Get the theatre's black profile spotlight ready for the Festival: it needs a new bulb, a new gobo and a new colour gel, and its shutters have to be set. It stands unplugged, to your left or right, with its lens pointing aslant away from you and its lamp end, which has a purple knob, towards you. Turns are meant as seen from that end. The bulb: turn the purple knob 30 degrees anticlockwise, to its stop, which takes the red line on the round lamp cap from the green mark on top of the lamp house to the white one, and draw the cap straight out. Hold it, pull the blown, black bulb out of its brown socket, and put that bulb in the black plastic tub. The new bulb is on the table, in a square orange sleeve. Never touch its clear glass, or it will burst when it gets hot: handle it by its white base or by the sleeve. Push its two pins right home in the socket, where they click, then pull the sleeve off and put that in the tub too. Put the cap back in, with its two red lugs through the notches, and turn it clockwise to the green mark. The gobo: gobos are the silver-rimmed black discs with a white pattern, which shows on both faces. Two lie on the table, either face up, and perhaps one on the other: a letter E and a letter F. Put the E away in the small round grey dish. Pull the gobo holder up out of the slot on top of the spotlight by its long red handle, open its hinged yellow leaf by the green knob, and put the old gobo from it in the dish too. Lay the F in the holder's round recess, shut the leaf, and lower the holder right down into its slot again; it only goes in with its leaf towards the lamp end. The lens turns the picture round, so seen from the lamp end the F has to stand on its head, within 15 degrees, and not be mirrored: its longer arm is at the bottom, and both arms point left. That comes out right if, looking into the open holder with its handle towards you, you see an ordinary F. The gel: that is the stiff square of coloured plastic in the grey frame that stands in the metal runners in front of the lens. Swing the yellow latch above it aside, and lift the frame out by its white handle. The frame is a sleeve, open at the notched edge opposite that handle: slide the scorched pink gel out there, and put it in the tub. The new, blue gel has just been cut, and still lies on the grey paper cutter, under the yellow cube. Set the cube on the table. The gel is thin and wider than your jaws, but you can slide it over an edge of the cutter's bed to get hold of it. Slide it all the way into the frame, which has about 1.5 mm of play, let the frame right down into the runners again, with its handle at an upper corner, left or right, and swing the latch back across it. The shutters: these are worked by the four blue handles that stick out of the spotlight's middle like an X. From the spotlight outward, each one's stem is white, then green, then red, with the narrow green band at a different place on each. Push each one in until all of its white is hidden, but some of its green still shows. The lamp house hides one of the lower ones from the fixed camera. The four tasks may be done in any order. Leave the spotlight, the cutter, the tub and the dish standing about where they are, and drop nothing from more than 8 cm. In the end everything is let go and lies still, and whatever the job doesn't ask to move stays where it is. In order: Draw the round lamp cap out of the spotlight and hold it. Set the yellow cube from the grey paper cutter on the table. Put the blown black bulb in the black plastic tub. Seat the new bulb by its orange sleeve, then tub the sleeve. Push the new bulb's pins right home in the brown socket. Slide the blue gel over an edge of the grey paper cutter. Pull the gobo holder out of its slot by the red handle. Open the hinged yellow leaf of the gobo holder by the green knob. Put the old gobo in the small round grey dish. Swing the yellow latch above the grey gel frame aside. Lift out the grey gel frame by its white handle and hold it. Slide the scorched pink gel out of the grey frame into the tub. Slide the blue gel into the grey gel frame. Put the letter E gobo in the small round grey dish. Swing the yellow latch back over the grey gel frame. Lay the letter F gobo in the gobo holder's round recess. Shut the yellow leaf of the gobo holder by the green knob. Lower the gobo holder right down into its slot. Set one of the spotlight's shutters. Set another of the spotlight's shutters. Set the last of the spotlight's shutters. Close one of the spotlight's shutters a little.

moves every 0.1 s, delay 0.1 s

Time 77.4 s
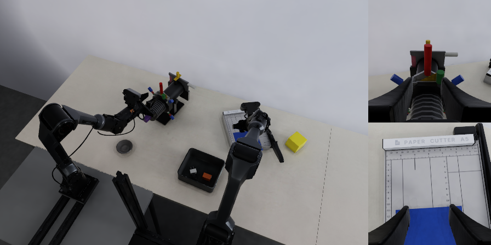C554 R577765436494589546599501511051 L470732457556518581582502442037

L509493510506501494500
L504496504502501498500
L503498503
L503499502
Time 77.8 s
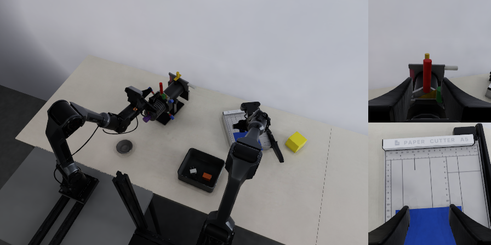C554 R577765436494589546599501511051 L472729460558509581581501442037

L503499502
L502500502
hold
hold
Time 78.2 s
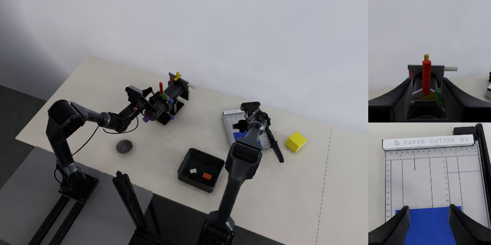C554 R577765436494589546599501511051 L473729461558509581581501441037

hold
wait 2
L503500504
L507500509
L512501516
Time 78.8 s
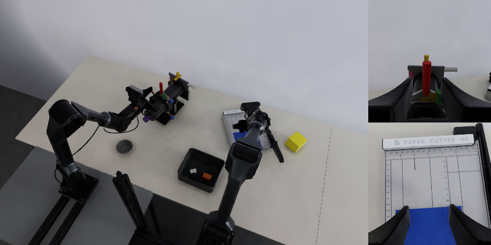C554 R577765436494589546599501511051 L473729462558508581581501441037

L515502520500500499500
L513504518
L511505515
L507505510
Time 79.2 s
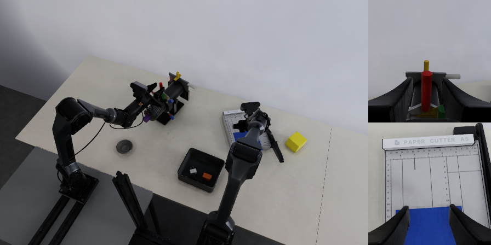C554 R577765436494589546599501511051 L478729468558506581581500442037

L505504507
L503504503
L502504501
L501504500
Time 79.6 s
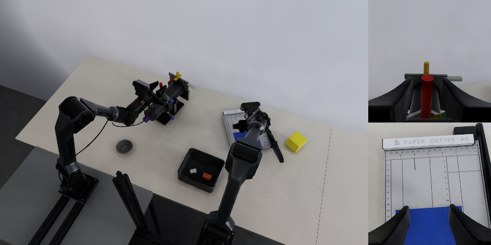C554 R577765436494589546599501511051 L479729470558506581581500442037

L500503500
L500503499
L500503499
L500502499
hold
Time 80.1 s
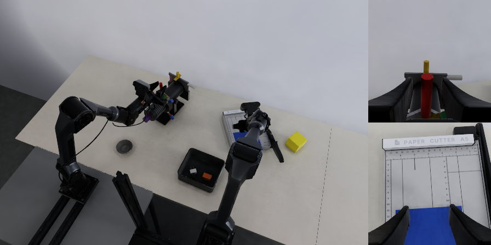C554 R577765436494589546599501511051 L480730470558507581581500442037

hold
hold
hold
hold
L500499500500500500464
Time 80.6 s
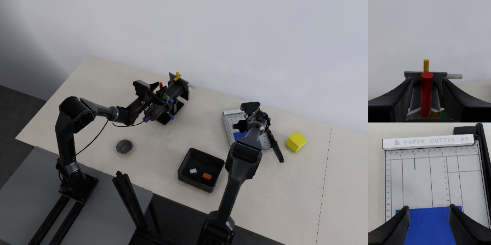C554 R577765436494589546599501511051 L480730470558508581581500441037

L500500500500500500464
L500499500500500500479
L500499500500500500488
L500499500500500500488
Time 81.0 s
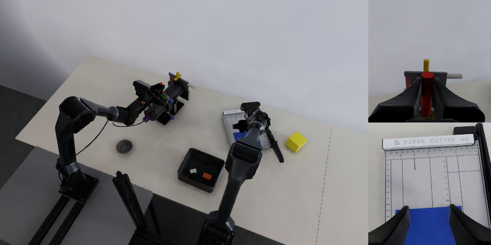C554 R577765436494589546599501511051 L480730470558508581581500441014

L500499500500500500488
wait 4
L500497500
L500494500
L500486500
L499478499
L499467499
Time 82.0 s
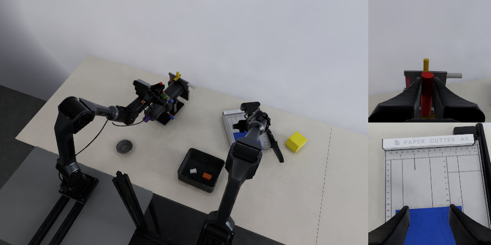C554 R577765436494589546599501511051 L480730470558510580581500441014

L499458499
L499453500503499498490
L499453501503499498490
L498455501
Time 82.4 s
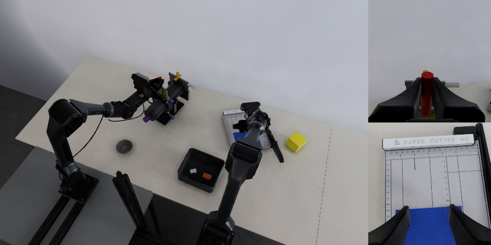C554 R577765436494589546599501511051 L479719470559511580581500441014

L499455501
L499461501
L499467501
L499477501
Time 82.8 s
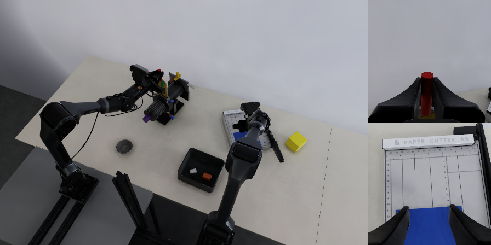C554 R577765436494589546599501511051 L480708469559510580581500441014

L499485501
L499490501
L499491501
L499490501
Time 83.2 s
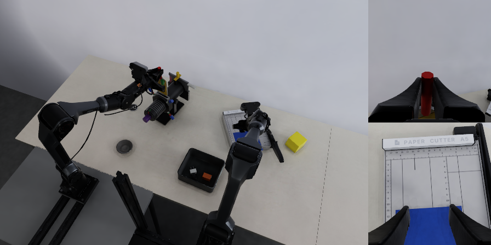C554 R577765436494589546599501511051 L480706469559510580581500441014

L499491501
L499492501
L500495501
L500497501
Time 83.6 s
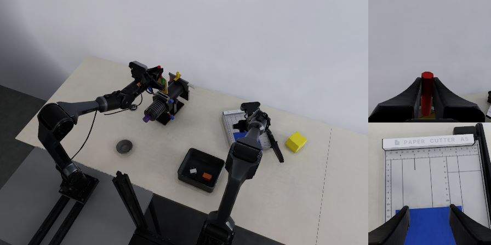C554 R577765436494589546599501511051 L479704470559509581581500441014

hold
hold
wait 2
L490501490493501498490
L480501480486501495490
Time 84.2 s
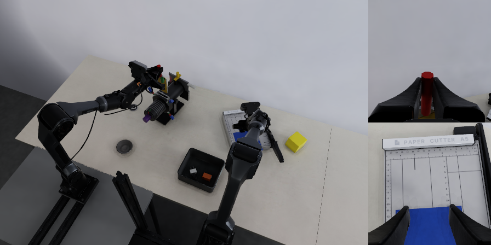C554 R577765436494589546599501511051 L479703470558508581581500441014

L468512459470501491490
L460526444458501489490
L464548435449499490490
L470563433445497493490
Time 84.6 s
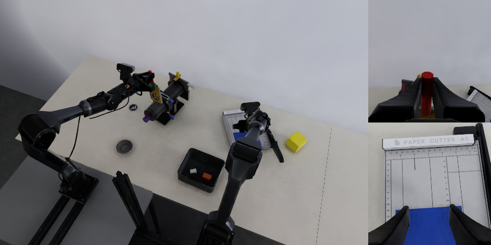C554 R577765436494589546599501511051 L469703457561524576579475444014

L482577437444495500490
L488584440444494506490
L494588444447493514490
L500590445449494519490
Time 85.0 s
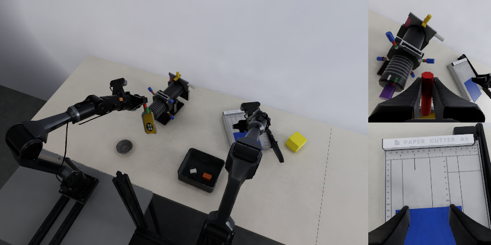C554 R577765436494589546599501511051 L463723438558561554581448472014

L506592449452493524490
L507590452456493529490
L509589455461493532490
L510588457465494535490
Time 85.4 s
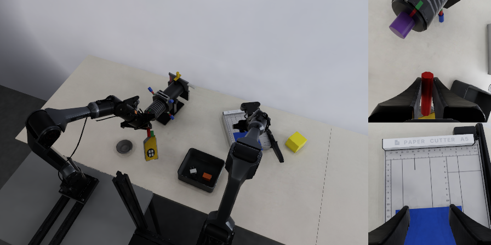C554 R577765436494589546599501511051 L467750423537591519592462501014

L507580464473496531490
L503572471480497526490
L497555481488498517490
L493541488493499511490
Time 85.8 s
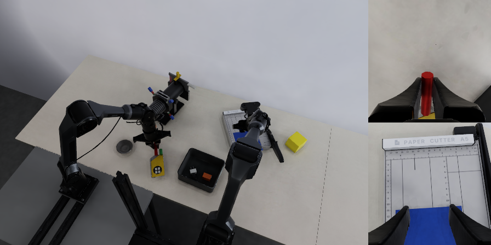C554 R577765436494589546599501511051 L473774413510599494599490512014

L491526492496500507490
L492517494498500505490
L492511494498500504490
L491509493498500505490
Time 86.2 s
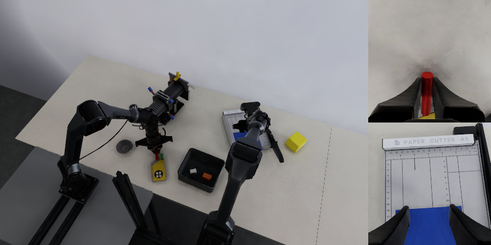C554 R577765436494589546599501511051 L473781413507599492599494513014

L489508492497500505490
L488508491497501506490
L488508491497501506490
L488508492497501506490
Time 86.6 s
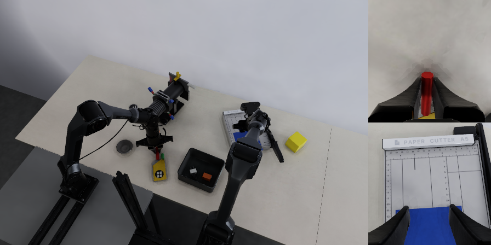C554 R577765436494589546599501511051 L473781413507599492599494513014

L490507493497500505490
L491505494498500504490
L494502495498500502490
L496501497
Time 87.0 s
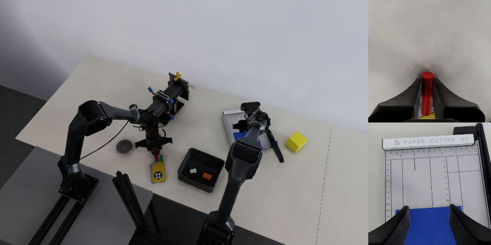C554 R577765436494589546599501511051 L472783412504599491599497513014

L498500499
hold
hold
hold
L500500501500500500520
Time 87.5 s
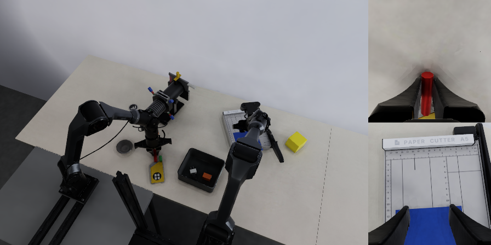C554 R577765436494589546599501511051 L471783411503599490599498513014

L500500501500500500520
L500500501500500500515
L501500501
hold
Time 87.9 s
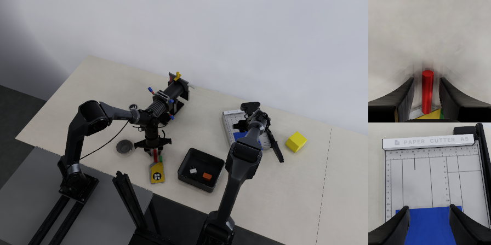C554 R577765436494589546599501511051 L471783411503599490599498513032

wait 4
L501488501
L500476502
L507459495504500498500
L516446488509500497500
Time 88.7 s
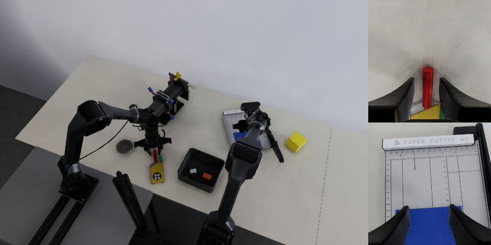C554 R577765436494589546599501511051 L471780411502599489599499513032

L522463482510500499500
L524484477509499502500
L515498484505499503500
L507501492503499502500
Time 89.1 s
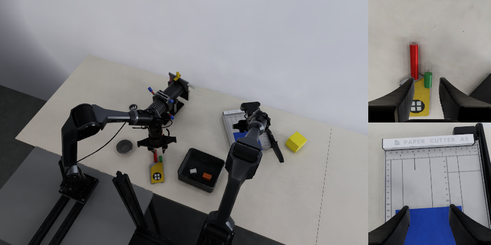C554 R577765436494589546599501511051 L477769405503600498599497512032

L502501498
hold
hold
hold
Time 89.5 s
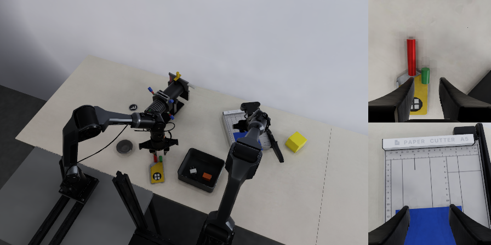C554 R577765436494589546599501511051 L478769404502600500599498512032

hold
hold
hold
hold
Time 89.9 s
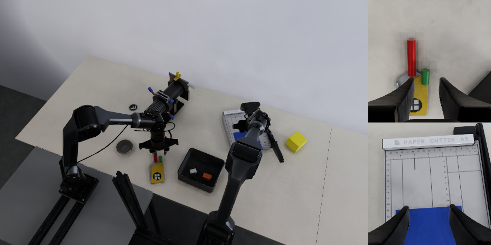C554 R577765436494589546599501511051 L478769404501600500599499512032

L500505500
L499511500
L499519500
L498526499
L499525499
L499520499
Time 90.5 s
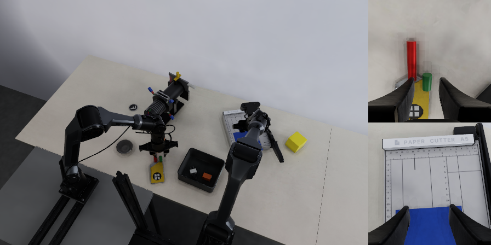C554 R577765436494589546599501511051 L477775404500600500599500512032

L500514500
L500510500
L499507499
L498504499
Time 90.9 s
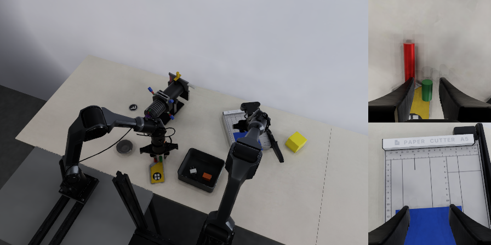C554 R577765436494589546599501511051 L478779404501600500599499512032

L498503499
L499502499
L499502499
L499502499
L499502499
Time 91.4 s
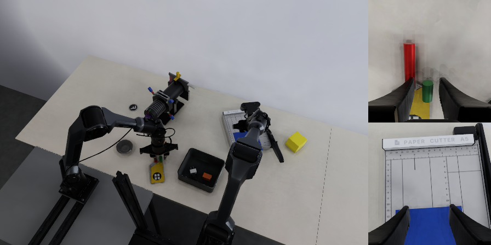C554 R577765436494589546599501511051 L477780404501600500599499512032

hold
hold
hold
hold
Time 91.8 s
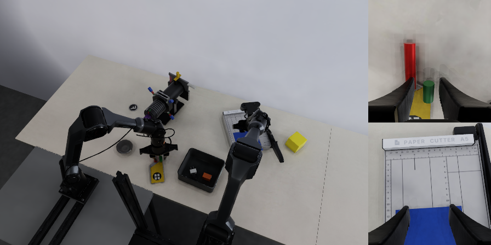C554 R577765436494589546599501511051 L477780404501600500599499512032

L500500500500499501477
L500500500500499501477
L500500500500500501488
hold
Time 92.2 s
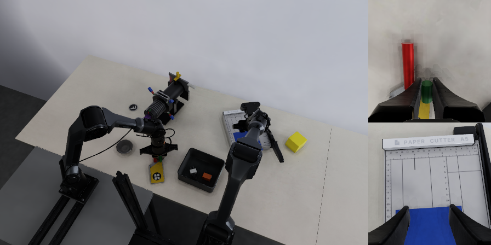C554 R577765436494589546599501511051 L477780404501600500599499513013

hold
hold
L501499501500500500505
hold
L499497500
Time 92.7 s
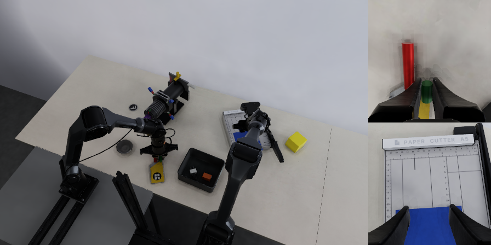C554 R577765436494589546599501511051 L478780404501600500599499513013

L498494500
L496489500
L493484499500499500500
L490480499
L488479499
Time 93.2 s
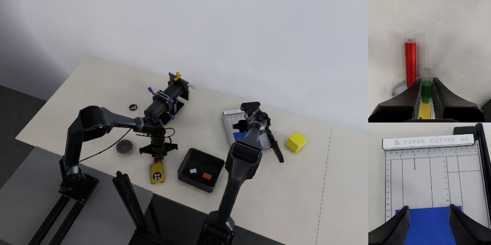C554 R577765436494589546599501511051 L477778404500600500599499513013

L485481498
L483483498
L481486498
L481488499
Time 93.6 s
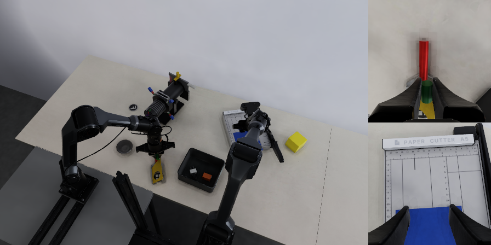C554 R577765436494589546599501511051 L474773402501600501599499513013

L480491499
L480492499
L479495499
L480498499
